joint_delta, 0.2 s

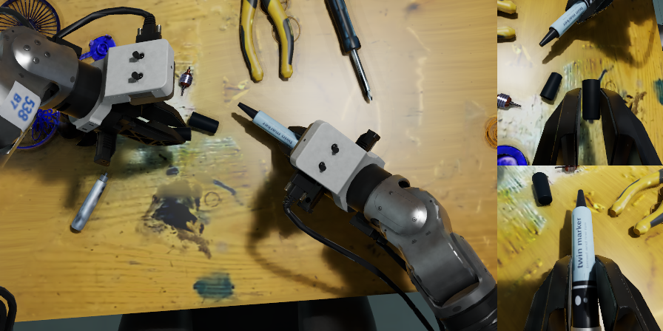R joints -1 -33 22 -24 8 27 23, 230 -70 32, 55 60 -58, 78 -62 10, 16. L joints -60 53 -52 8 -33 33 -70, 242 51 84, -29 -69 -66, -94 6 35, 13. Camera 155 -5 721, 7 -2 -100, -7 -100 2

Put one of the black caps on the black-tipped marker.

R472445510508476422559484 L500500500500500500500487
